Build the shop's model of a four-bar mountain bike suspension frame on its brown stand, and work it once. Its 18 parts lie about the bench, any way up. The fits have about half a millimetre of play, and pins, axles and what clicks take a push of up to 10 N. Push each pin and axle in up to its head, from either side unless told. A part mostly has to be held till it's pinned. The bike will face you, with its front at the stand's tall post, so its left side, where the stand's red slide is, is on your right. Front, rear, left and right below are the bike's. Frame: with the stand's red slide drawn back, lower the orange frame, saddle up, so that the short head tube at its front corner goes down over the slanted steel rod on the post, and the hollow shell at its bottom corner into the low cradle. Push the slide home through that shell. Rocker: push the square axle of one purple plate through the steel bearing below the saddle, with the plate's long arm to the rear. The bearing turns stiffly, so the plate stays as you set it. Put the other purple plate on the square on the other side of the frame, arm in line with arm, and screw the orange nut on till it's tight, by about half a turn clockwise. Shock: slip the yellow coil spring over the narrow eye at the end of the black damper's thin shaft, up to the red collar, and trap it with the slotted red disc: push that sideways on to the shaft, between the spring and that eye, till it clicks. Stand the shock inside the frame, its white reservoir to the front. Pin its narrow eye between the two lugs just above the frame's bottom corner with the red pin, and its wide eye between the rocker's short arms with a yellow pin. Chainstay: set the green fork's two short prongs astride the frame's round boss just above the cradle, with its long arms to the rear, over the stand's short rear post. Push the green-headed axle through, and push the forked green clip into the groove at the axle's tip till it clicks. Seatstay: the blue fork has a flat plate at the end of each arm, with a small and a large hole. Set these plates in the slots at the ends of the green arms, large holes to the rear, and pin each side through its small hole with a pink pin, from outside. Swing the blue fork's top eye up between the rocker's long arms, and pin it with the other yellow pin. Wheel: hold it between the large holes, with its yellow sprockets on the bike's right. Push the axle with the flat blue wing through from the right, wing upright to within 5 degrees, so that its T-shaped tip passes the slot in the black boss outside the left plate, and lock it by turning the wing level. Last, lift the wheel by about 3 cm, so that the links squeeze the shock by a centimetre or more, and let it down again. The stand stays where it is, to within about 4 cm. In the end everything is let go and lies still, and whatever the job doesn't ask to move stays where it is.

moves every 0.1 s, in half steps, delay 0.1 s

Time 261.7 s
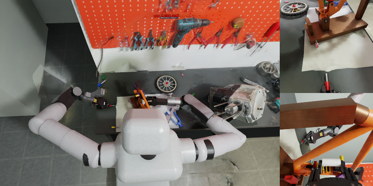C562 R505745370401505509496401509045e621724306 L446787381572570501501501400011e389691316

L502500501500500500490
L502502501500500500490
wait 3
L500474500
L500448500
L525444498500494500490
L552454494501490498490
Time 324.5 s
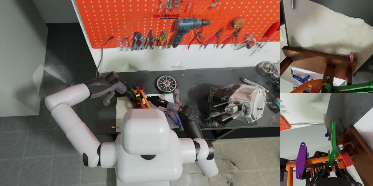C562 R513758380417530548516593468013e591753273 L494765381556582490468533589014e406681337

R486504483495500503490
R487502484
R489500485
R490502487497498503490
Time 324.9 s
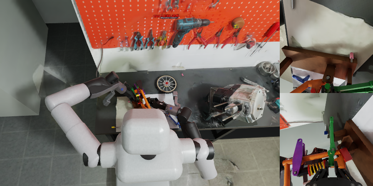C562 R511759377417531547515593466013e589754270 L494765381556582490468533589014e406681337

R489500488
R489500488497500503490e478506489
R491500492e479506491
R497496497
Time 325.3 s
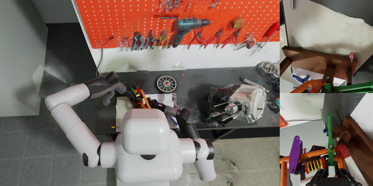C562 R509759375417530546514592464013e588754269 L494765381556582490468533589014e406681337

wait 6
R496500502
R495500503497500500490
R495502506
R497504510
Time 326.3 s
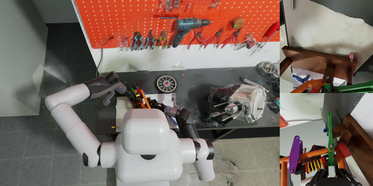C562 R509759376416530546514592463013e586754269 L494765381556582490468533589014e406681337

R497506510
R496504507e481508505
R496504507e479508503
R496504507
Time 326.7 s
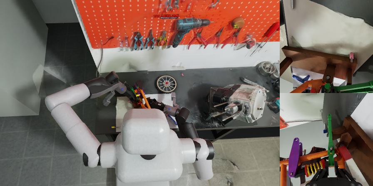C562 R508760377417531546513592463013e585755270 L494765381556582490468533589014e406681337

R495504509
R492506509
R494504508
R496502507
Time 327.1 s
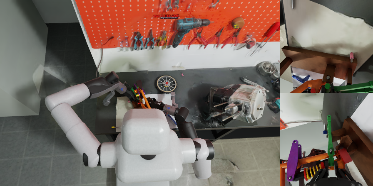C562 R508761379417531546514592463013e583756272 L494765381556582490468533589014e406681337

R496502507
R496502507e482506503
R496500505e483506502
hold
